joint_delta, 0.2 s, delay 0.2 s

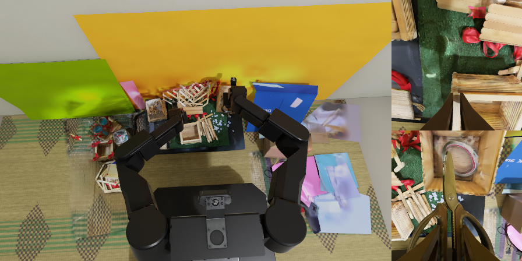R joints -71 24 76 -75 -72 -52 82, 566 -153 213, 15 1 -99, -5 -100 -2, 26. L joints 58 -20 -75 74 74 58 -66, 532 122 95, 17 -3 -98, 12 -99 5, 8. Camera 58 57 1240, 35 -2 -94, -6 -100 0

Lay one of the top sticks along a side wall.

R488456530650459573481489 L493501501504497504507499
